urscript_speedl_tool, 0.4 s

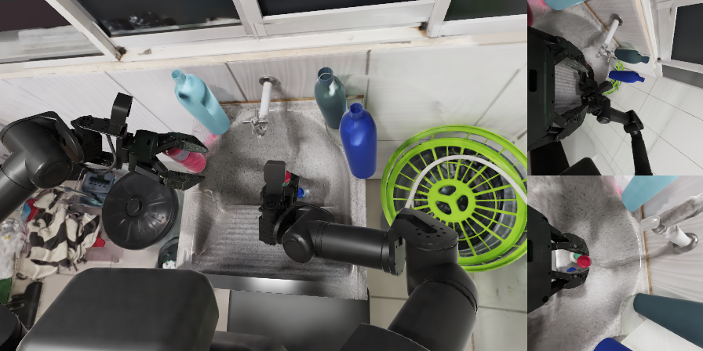R -158 980 277, 1 75 66, 99 9 -11, 31. L -281 708 232, 86 49 -13, 11 -42 -90, 79. Camera 948, -21 94 27, 98 22 0

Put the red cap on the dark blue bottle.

speedl(in_tool([0.171, 0.033, -0.202, 0.64, 1.10, -0.31]), a=5) # right
rq_move(200) # right
speedl(in_tool([0.111, 0.046, 0.152, -0.13, 0.74, -1.33]), a=5) # left
rq_move(102) # left
